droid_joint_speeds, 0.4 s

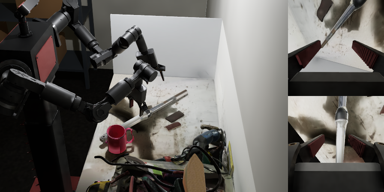R joints -28 82 67 -65 56 98 2, 460 27 92, -8 29 -95, 76 -60 -25, 69. L joints 16 110 -86 -68 11 128 50, 551 203 171, 27 19 -94, -96 -1 -28, 86. Camera 660 -1506 1269, -8 81 -57, 99 10 0

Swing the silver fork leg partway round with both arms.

[0.00, 0.00, 0.00, 0.00, 0.00, 0.00, 0.00, 0.18, 0.10, -0.32, 0.38, 0.04, -0.81, -0.41, 0.35, 0.00]
